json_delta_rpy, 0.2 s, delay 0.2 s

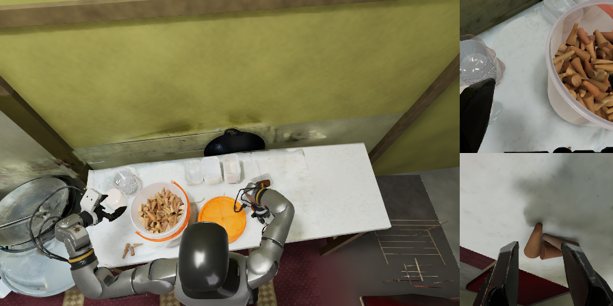R 231 -199 41, -24 -27 -93, 74 -67 0, 31. L 230 341 266, 68 -42 -59, -49 -87 5, 82. Camera -88 -49 1114, 52 -1 -86, -1 -100 0

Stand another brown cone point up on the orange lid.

{"right": {"position": {"x": -1.2, "y": -0.2, "z": -2.5}, "rotation": {"roll": 0.2, "pitch": 0.0, "yaw": 0.0}}}
